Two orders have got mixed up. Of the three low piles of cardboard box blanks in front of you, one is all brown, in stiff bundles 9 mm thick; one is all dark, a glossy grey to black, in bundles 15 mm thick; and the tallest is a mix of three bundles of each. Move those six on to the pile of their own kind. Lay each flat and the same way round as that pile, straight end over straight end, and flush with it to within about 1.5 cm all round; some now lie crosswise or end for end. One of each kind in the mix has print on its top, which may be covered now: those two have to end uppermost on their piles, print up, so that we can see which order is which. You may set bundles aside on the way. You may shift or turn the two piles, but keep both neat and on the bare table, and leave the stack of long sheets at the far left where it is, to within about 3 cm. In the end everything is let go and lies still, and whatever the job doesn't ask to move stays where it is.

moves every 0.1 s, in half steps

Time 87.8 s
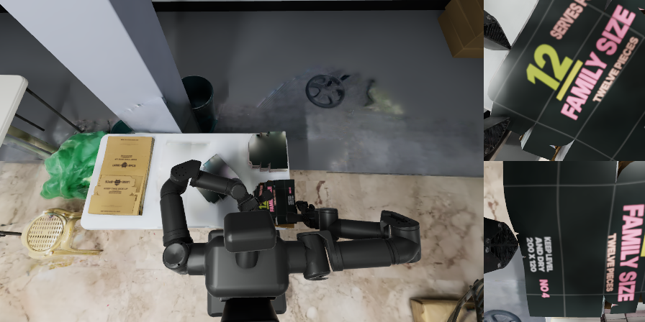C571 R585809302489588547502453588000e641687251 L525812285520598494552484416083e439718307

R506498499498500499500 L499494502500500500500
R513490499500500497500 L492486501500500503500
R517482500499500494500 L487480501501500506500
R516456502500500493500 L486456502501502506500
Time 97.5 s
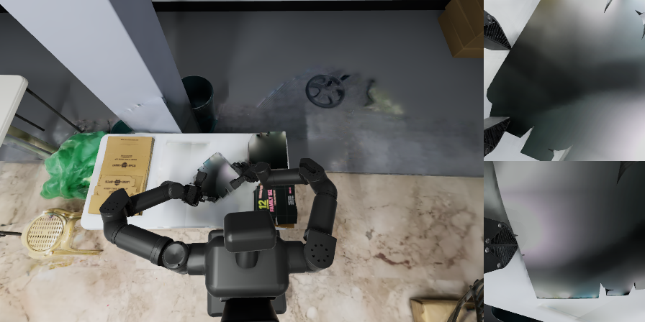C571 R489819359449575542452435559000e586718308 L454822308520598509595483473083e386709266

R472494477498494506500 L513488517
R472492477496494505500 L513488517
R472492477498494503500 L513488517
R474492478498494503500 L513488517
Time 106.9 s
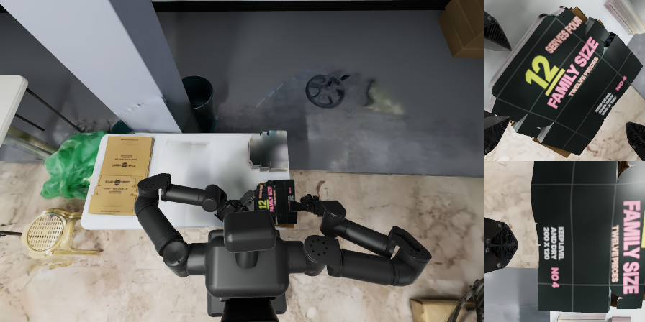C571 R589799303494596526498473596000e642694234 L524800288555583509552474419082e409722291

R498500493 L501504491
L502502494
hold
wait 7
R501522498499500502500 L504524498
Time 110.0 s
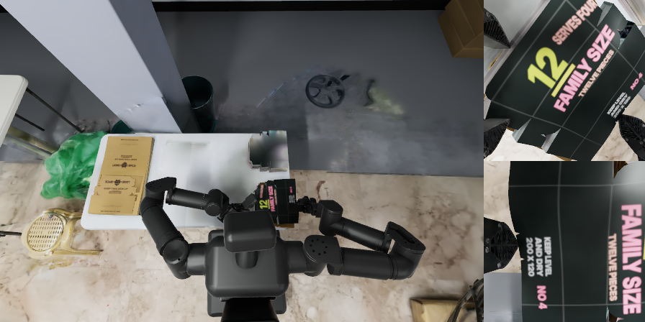C571 R586807302490596526499474597000e642696238 L528809286558581509552472419087e412728290

R465470494500494507500 L516458505502502494500
R462480495500492507500 L516466505502502494500
R462488497501492508500 L518474506502502494500
R462492495500494507500 L516482505502500494500
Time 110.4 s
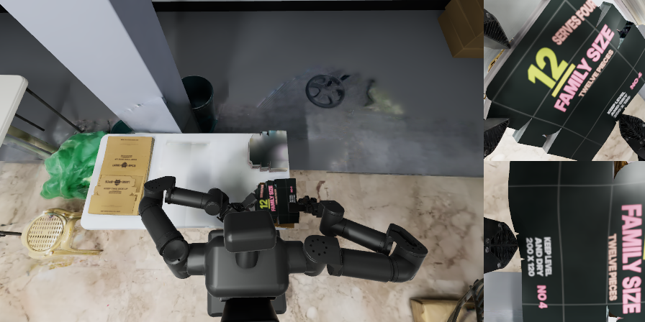C571 R586805302490596525499474597000e642695236 L528807286558581509551472419086e412727290

R462492495500494507500 L516482505502500494500
R462494495500492507500 L516480505502500494500
R462494495501492508500 L518480503502502494500
R462494495500492510500 L518482503502502494500
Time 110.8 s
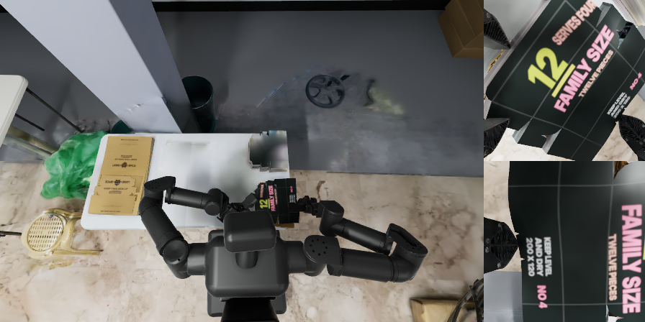C571 R586804302490596526499474597000e642695236 L528807286558581509551472419086e412727290

R463494493499494509500 L518482503502502494500
R463494493500494507500 L518480503502500494500
R462494495500494507500 L518480503502500494500
R462494495500492507500 L518482503500502493500
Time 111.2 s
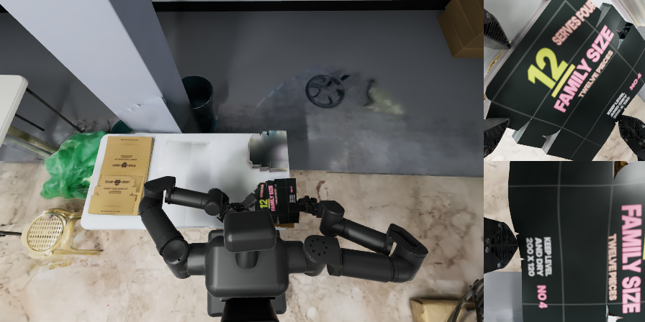C571 R586804302490596526500474597000e642695236 L528807286558581509551472419086e412727290

R462494495500492507500 L518482503500502493500
R462494495500494507500 L518482503502500494500
R462494495499494509500 L516482505502500494500
R463494493499492509500 L518482503502502494500
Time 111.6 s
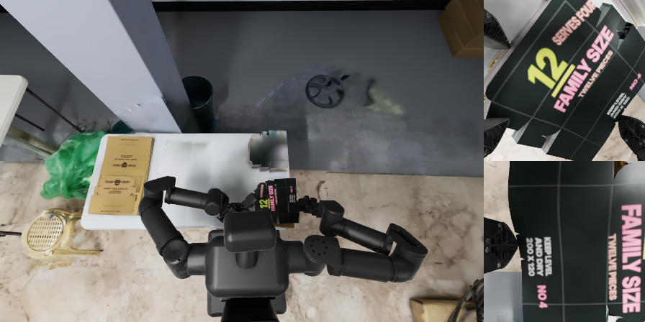C571 R586804302490596526500474597000e642695236 L528807286558581509552472419086e412727290

R463494493500492507500 L519482501502502494500
R463494493500494507500 L519482501502502494500
R463494493500494507500 L518482503502502494500
R462496495500492507500 L518482503502502494500
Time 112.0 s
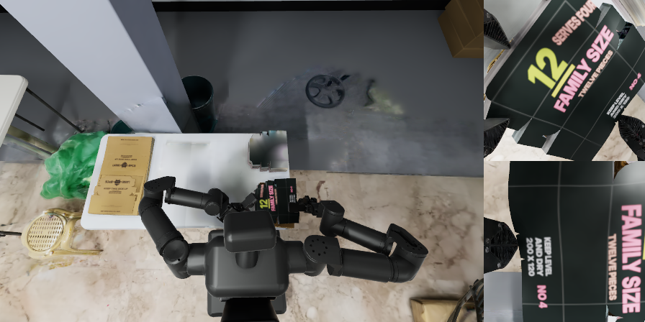C571 R586804302490596526500474597000e642696237 L528807286558581509551472419086e412727290

R452494505499492509500 L521478513500502493500
R443494513499490512500 L524474525501502491500
R442492542500490510500 L523474554501502491500
R442492559500490510500 L521474570501502491500
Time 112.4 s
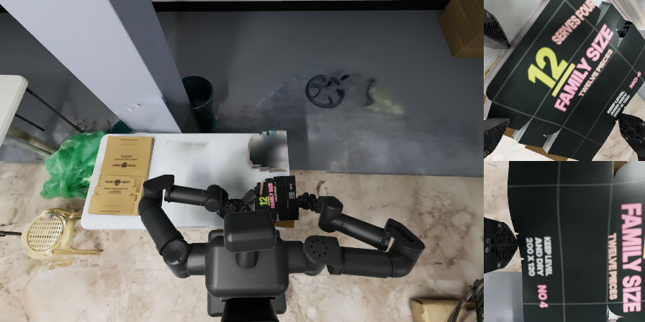C571 R586805308490596525500475597000e642698242 L528807292558581508551471419086e412725291

R443488555502488511500 L522472565503500492500
R445490552500488510500 L524470562503502492500
R443492558499490509500 L525472568501504491500
R440490568501490508500 L523470576504502491500
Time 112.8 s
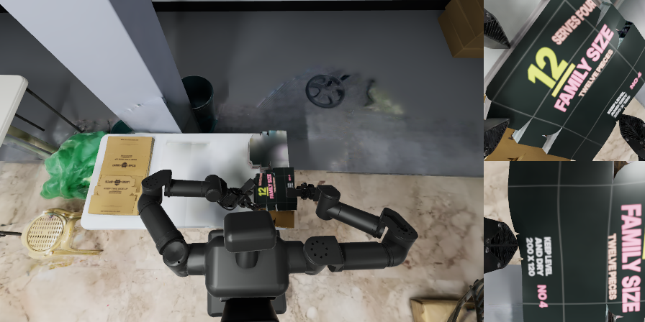C571 R585805321490596525500475597000e641701251 L526807305558581509551472419086e413721294

R442490566501490508500 L525470575504502491500
R443492565500488510500 L527470574501504491500
R442490566500488510500 L527468574501502491500
R440488568500490510500 L527466574504502491500
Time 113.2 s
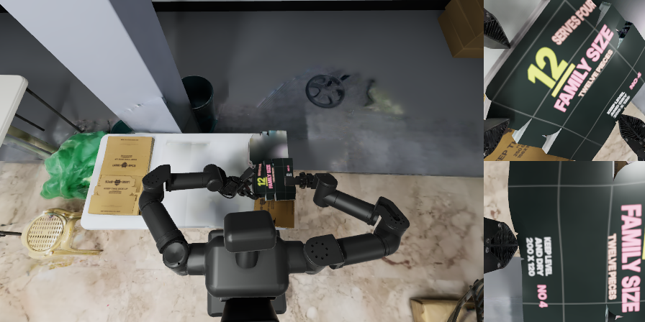C571 R584805336490596525500475597000e638704261 L525807319558581509551472419086e415718297

R439490567500490510500 L527468574503504490500
R439490567501488508500e475526551 L530468571501504491500
R438490568501488508500e473528550 L531466572501502491500
R436492567500490510500 L533466571503504490500
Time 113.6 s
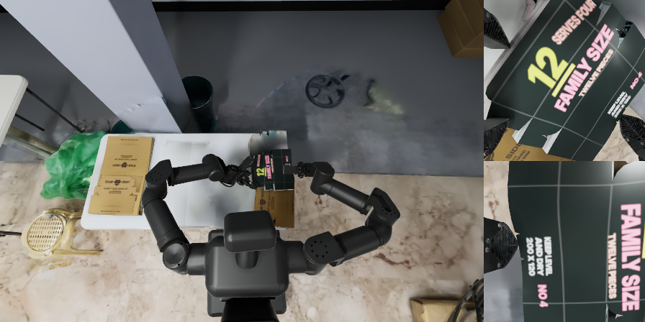C571 R582805350490596526500474597000e634707270 L524807334559581508551471419086e420715300

R436492564499490509500 L533466571503504490500
R436490567501488508500 L534466569504504491500
R434488570501488508500 L535466570504504491500
R433488568501488508500 L538466567501504491500
